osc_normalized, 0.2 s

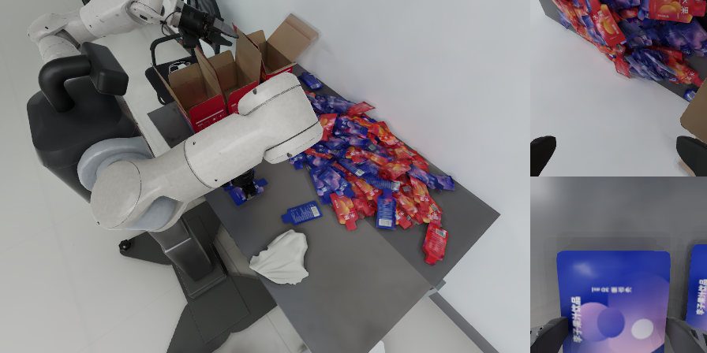R 262 -102 48, 0 0 -100, 6 100 0, 64. L 452 226 374, 73 -48 -49, 6 76 -65, 82. Camera 48 -517 837, 32 45 -83, 81 -59 0

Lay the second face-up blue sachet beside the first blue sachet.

[-0.005, 0.001, -0.083, 0.000, -0.006, -0.020, -0.29, 0.000, 0.000, 0.000, 0.000, 0.000, 0.000, -1.00]
